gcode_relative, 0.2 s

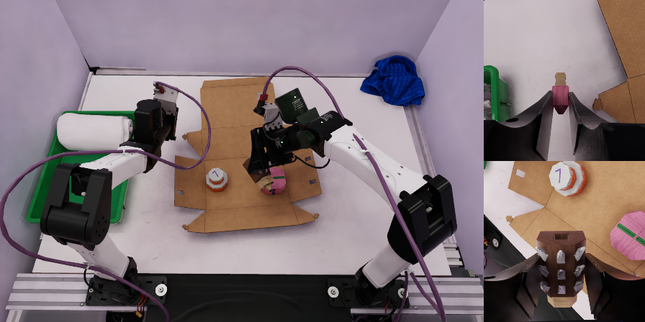R 276 -24 176, 20 65 -74, 52 -71 -48, 46. L 462 235 114, 91 -9 -41, -17 -97 -16, 17. Camera -178 9 943, 52 1 -85, 1 -100 0

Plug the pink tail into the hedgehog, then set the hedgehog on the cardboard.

T1 G91 G1 X0.0 Y0.0 Z0.0 A0.0 B0.0 C0.0 S1.6
T2 G91 G1 X-19.4 Y-13.7 Z7.6 A6.7 B-1.8 C-4.5 S0.0
